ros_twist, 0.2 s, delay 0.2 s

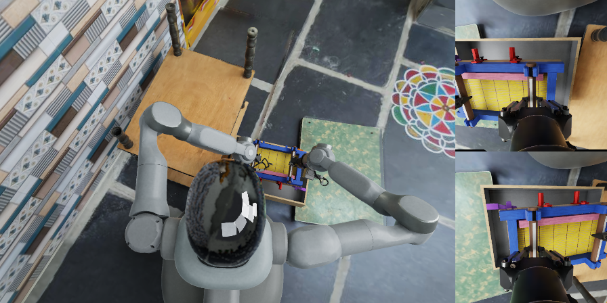R 408 -294 278, 23 17 -96, 14 97 20, 18. L 420 -111 277, 26 -23 -94, 15 97 -20, 19. Camera -41 0 1533, 36 2 -93, 9 -100 2

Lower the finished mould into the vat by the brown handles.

right_twist: {linear: {x: -0.001, y: 0.004, z: -0.033}, angular: {x: 0.00, y: 0.00, z: 0.00}}
right_gripper: {position: 0.000}
left_twist: {linear: {x: 0.001, y: 0.004, z: -0.031}, angular: {x: 0.00, y: 0.00, z: 0.00}}
left_gripper: {position: 0.000}
